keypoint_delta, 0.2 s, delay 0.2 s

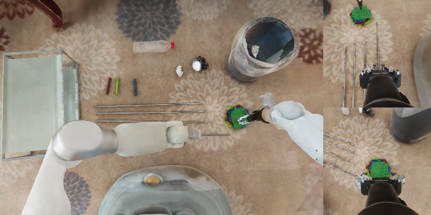R 429 998 98, -12 99 7, 91 8 40, 100. L 134 1024 7, 26 97 0, 0 0 -100, 21. Camera 1063, 1 99 14, 100 -1 0

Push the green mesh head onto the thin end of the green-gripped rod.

R498510506497500496504500502 L500510499501501505501501496
